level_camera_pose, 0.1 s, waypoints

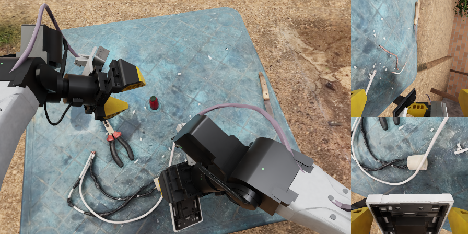R 18 531 116, -41 90 12, 87 35 34, 71. L -97 461 284, 81 53 24, 52 -85 10, 90. Camera 698, 0 90 44, 100 0 0
R505633279459590512587535534071 L476615321581553524552415510090

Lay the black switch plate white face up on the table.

R500618282445582517566530568030 L479614311582555516542423548094
